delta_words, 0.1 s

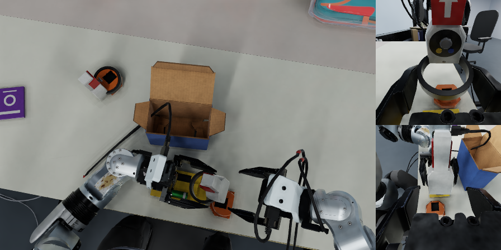R 91 743 69, -83 50 23, 27 1 96, 62. L 35 802 81, 96 -7 -26, -26 -2 -96, 62. Camera 899, 0 97 25, 100 0 0

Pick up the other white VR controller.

R left 19 down 10 away 3 tipleft 2 open 1 L right 0 tipaway 0 close 12
